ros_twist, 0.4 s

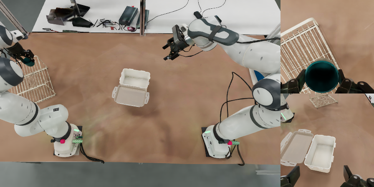R 452 -136 349, -2 71 -71, 100 3 -1, 87. L 443 788 269, 0 -3 -100, 3 -100 3, 66. Camera -246 16 1182, 44 0 -90, 1 -100 1

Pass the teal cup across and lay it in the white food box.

right_twist: {linear: {x: -0.001, y: 0.099, z: -0.013}, angular: {x: 0.00, y: 0.00, z: 0.00}}
right_gripper: {position: 0.087}
left_twist: {linear: {x: 0.002, y: -0.290, z: 0.010}, angular: {x: -0.32, y: 0.00, z: 0.01}}
left_gripper: {position: 0.026}
